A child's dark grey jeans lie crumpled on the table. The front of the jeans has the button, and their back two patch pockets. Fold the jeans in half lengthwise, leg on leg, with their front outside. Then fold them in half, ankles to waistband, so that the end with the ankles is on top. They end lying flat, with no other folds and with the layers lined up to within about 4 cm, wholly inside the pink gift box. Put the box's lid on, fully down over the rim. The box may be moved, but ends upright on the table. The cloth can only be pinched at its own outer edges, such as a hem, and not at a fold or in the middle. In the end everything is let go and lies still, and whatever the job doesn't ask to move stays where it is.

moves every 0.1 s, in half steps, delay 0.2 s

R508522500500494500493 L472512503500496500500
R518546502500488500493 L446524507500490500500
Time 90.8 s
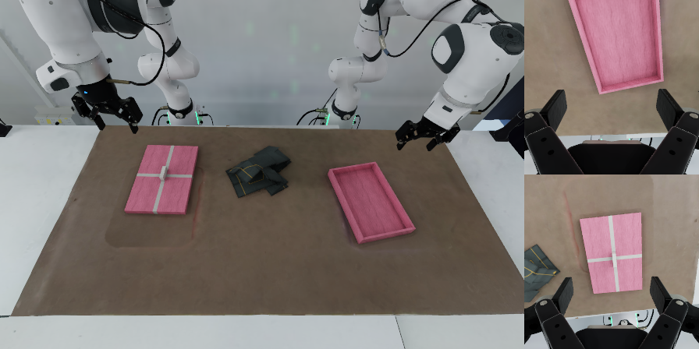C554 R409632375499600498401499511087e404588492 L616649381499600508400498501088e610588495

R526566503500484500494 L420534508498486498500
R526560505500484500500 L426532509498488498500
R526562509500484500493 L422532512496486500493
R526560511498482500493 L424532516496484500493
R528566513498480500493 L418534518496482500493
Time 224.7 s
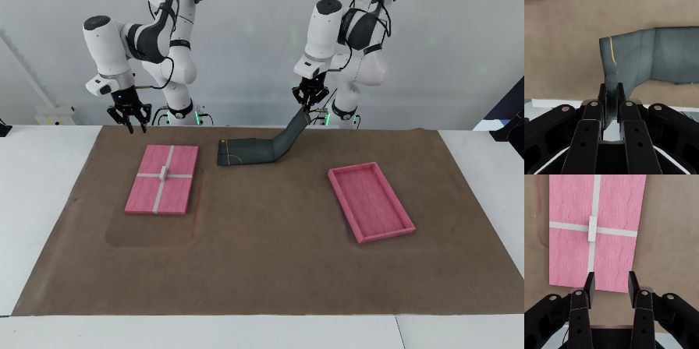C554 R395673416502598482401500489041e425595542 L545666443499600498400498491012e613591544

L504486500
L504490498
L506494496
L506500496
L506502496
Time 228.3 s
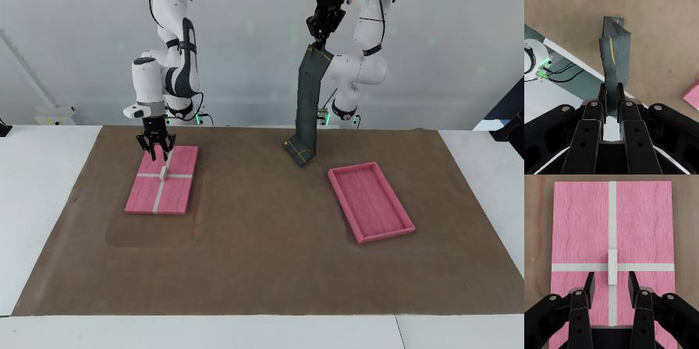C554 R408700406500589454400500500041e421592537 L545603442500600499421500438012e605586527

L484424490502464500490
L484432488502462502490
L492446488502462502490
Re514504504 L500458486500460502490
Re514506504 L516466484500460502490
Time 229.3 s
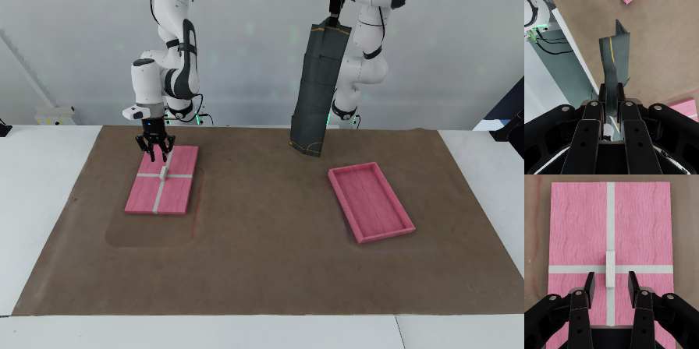C554 R408701405500589454400500500041e423592535 L551586437501600500466501406012e601586510

R500496504 L572484487498472502490
R498496504 L572486491498474502490
R498496504 L576488496498474500490
R498496504 L578488498498474500490
R498496502e516506508 L584488498498474500490
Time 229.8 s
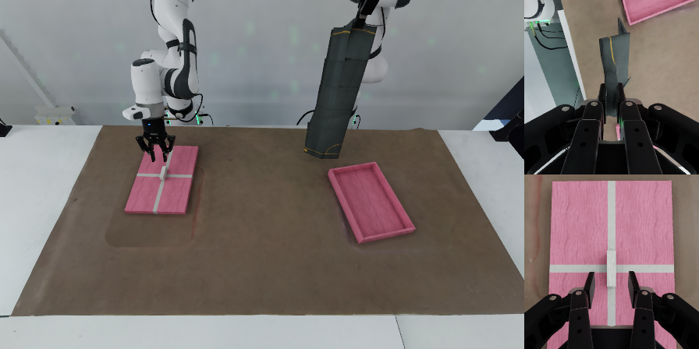C554 R408701405500589454400501500041e423592535 L566583431500600501489501401012e603586509

Re516506506 L586490496498474500490
L584490496498476500490
L562492501498484502490
L550492503498486502490
L542494505498488500490
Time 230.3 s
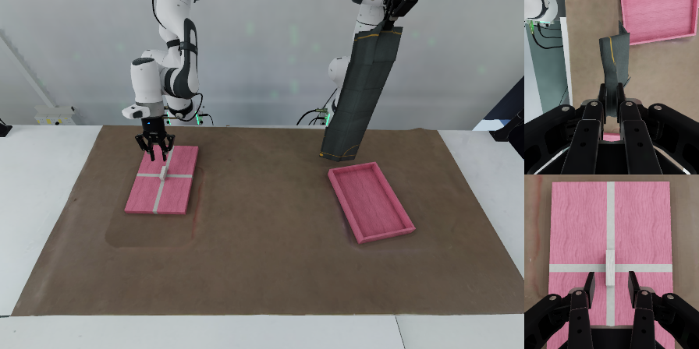C554 R407700406500589454400500500041e425593536 L583582427501600501508501400012e605586509

L538494507498490500490
L532494507498492500490
L526494507498494502490
Re512502498 L522494508
Re514504498 L518494508498498502490
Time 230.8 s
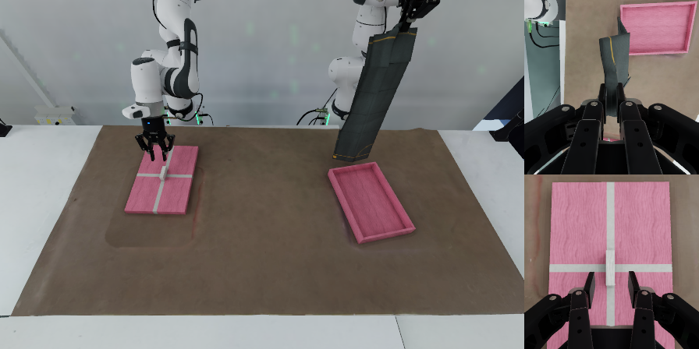C554 R408700406500589454400500500041e425593537 L592582425501600501518501402012e606586508

L514494508498498500490
L514494508
R502496498 L514496506498498500490
R502496500 L508496508
L504496508
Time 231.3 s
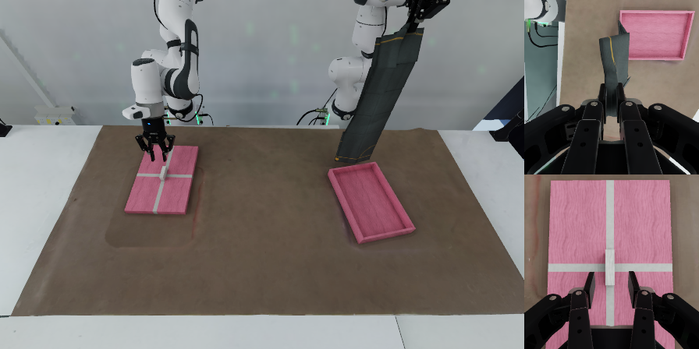C554 R407701406500589454400500500041e427593536 L596582425501600501522501403012e606586508

L498496508
L496496508
L494496510
L494496510
L494496510
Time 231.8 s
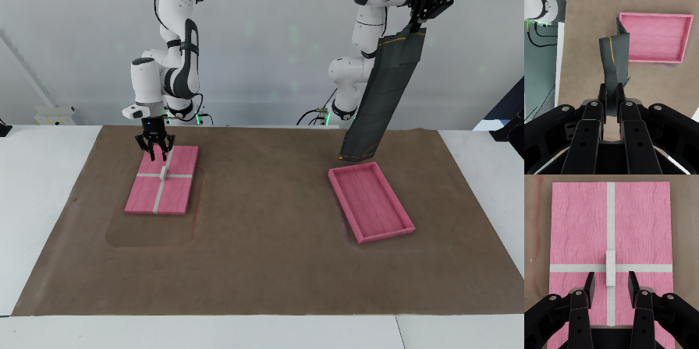C554 R408700406500589454400500500041e427594537 L598582424501600501525501403012e607586508

L494496508
L494496508
L496498506
L498502504
hold
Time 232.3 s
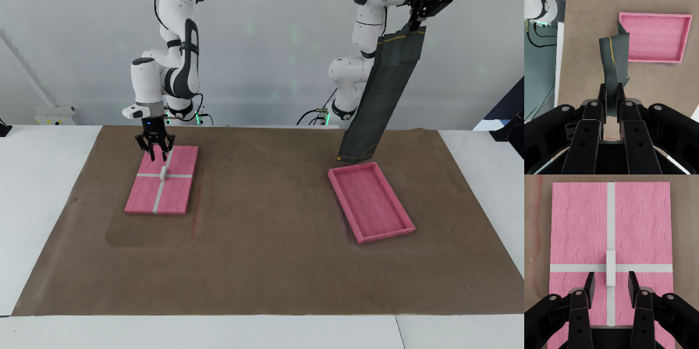C554 R408700406500589454400500500041e427594537 L598581425501600500524499403012e606586509

L498504500
L496504500
L496504500
L496502500
hold
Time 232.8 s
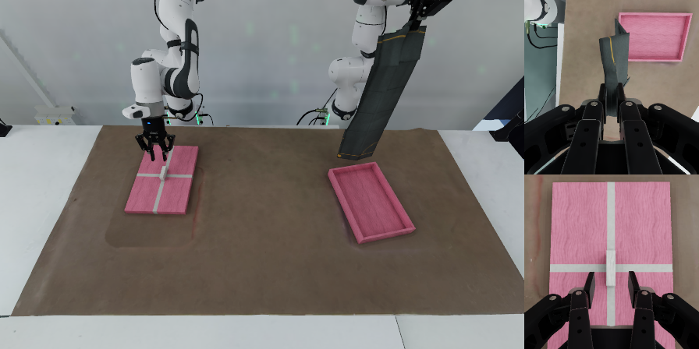C554 R408700406500589454400500500041e427594537 L598581426501600500523500403012e606586509

hold
hold
hold
hold
hold
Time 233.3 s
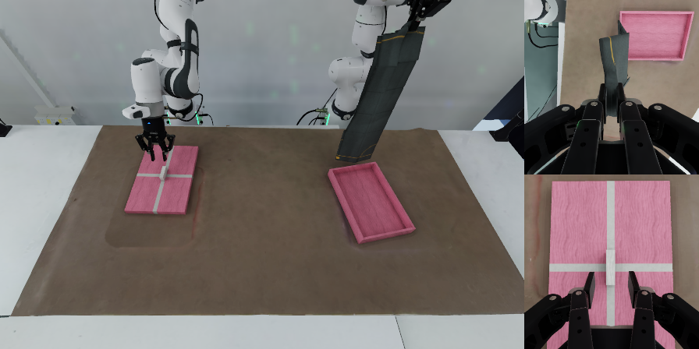C554 R408700406500589454400500500041e427594537 L597581426501600500522500402012e606586509

hold
hold
hold
hold
hold
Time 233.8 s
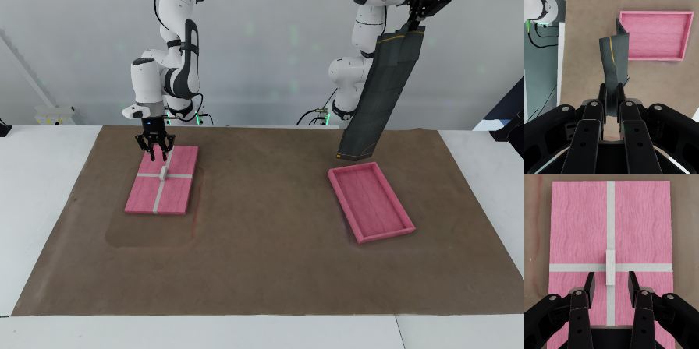C554 R408700406500589454400500500041e427594537 L597581426501600500522500402012e606586509

hold
hold
hold
hold
hold
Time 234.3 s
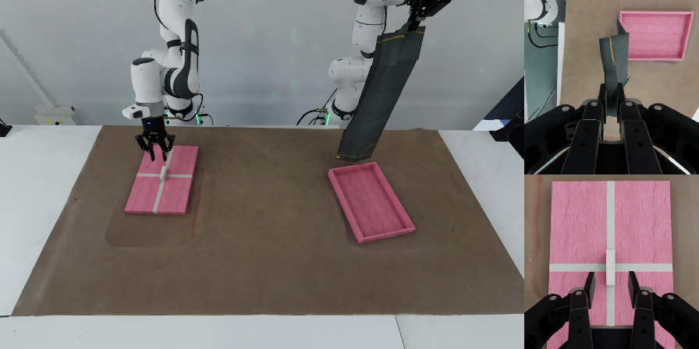C554 R408700406500589454400500500041e427594537 L597581426501600500522500403012e606586509

hold
hold
hold
hold
hold
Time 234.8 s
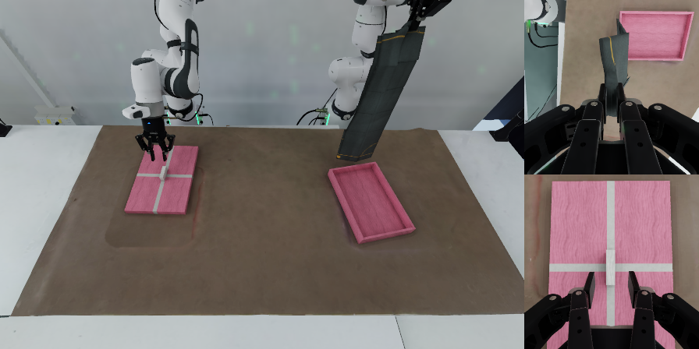C554 R408700406500589454400500500041e427594537 L597581426501600500522500403012e606586509

hold
hold
hold
hold
hold
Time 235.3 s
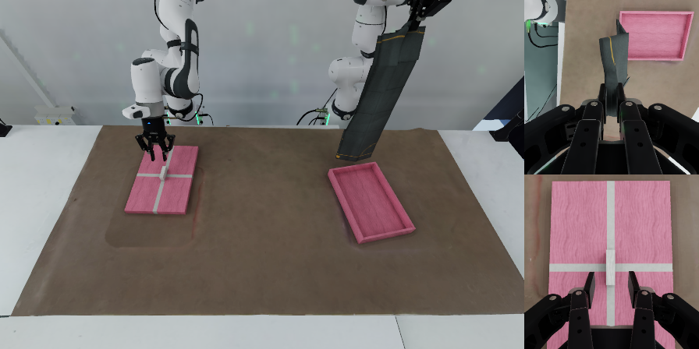C554 R408700406500589454400500500041e427594537 L597581426501600500522500403012e606586509

hold
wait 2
L500506498
L500510498
L502524494
L504536494
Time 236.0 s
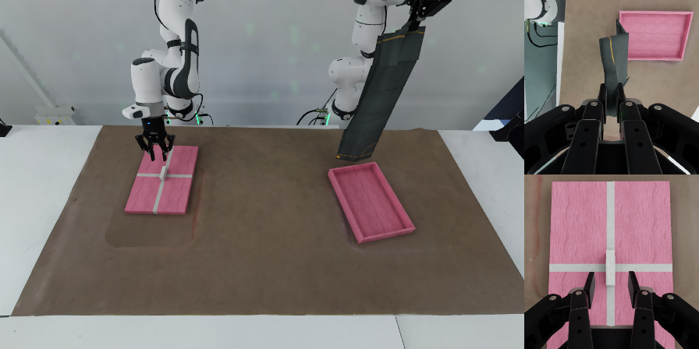C554 R408700406500589454400500500041e427594537 L597581425500600500523500403012e606586510

L506554488
L508566484
L513574470
L517578458
L517568458
